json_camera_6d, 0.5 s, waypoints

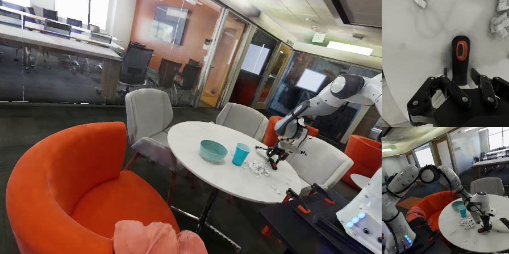R 551 237 1343, -29 88 37, -95 -30 -4, 57. Camera 558, 30 -88 -37
{"arm": {"position": [0.551, 0.237, 1.343], "rotation": [-0.078, 0.359, -0.930, -0.954, -0.299, -0.035], "gripper": 0.057}}

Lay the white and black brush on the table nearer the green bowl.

{"arm": {"position": [0.550, 0.237, 1.342], "rotation": [-0.077, 0.358, -0.930, -0.954, -0.298, -0.035], "gripper": 0.016}}
